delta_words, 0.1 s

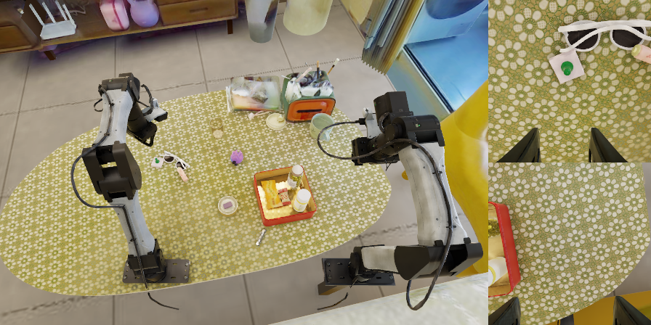R 323 705 412, 0 95 32, 100 -2 6, 59. L -337 828 550, 0 100 -1, 81 -1 -58, 33. Camera 977, -1 87 49, 100 1 0

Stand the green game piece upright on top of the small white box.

R open 1 L right 1 up 12 near 4 tipaway 1 open 1
